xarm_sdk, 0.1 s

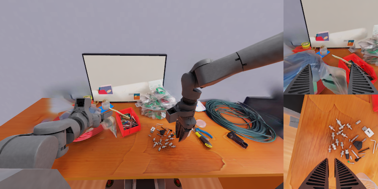R 173 -186 63, 0 0 -100, 97 26 0, 19. L 252 247 171, 88 -1 -48, 0 -100 1, 119. Base. Camera -240 24 575, 86 -1 -50, -1 -100 1
right.set_servo_cartesian([173.5, -185.7, 62.5, -180.0, 0.3, 105.2])
right.set_gripper_position(132)
left.set_servo_cartesian([252.3, 247.0, 170.8, 178.8, -61.6, 0.8])
left.set_gripper_position(843)
base.move(0.0, 0.0, 0.0)

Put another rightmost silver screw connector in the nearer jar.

right.set_servo_cartesian([170.1, -182.3, 58.9, -180.1, 0.5, 104.5])
right.set_gripper_position(139)
left.set_servo_cartesian([252.6, 246.9, 170.8, 178.8, -61.6, 0.8])
base.move(-0.2, 0.0, 0.0)
